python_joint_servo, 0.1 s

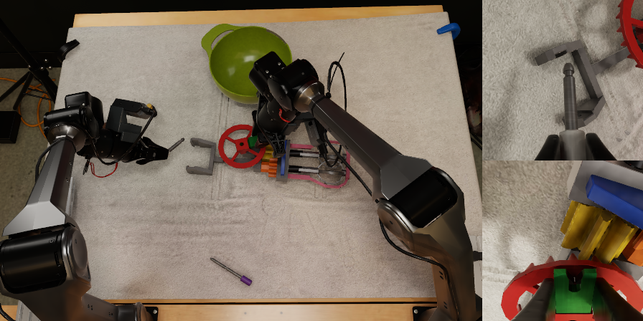R joints 37 123 -105 69 -19 115, 371 41 74, -7 34 -94, -98 -22 -1, 22. L joints 12 97 -62 59 41 33, 338 245 87, 15 -64 -75, -43 -73 54, 14. Camera -33 17 968, 37 6 -93, 0 -100 -7
right.servo_j([0.645, 2.147, -1.830, 1.201, -0.325, 2.009])
right.gripper.move(0.022)
left.servo_j([0.214, 1.689, -1.074, 1.028, 0.715, 0.570])
left.gripper.move(0.014)

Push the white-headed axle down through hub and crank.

right.gripper.move(0.000)
left.servo_j([0.171, 1.704, -1.136, 1.059, 0.728, 0.313])
left.gripper.move(0.000)
